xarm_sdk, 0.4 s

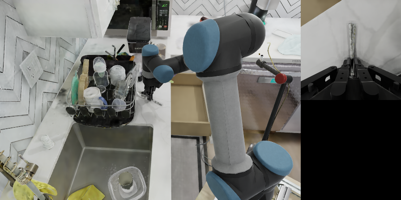R 610 -103 22, 0 0 -100, -17 99 0, 6. Camera 48 516 814, 48 -53 -70, -74 -67 0
arm.set_servo_cartesian([609.5, -103.1, 22.4, -180.0, 0.3, -170.4])
arm.set_gripper_position(61)

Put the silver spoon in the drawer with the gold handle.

arm.set_servo_cartesian([595.3, -112.3, 56.0, -179.9, 0.3, -166.4])
arm.set_gripper_position(3)
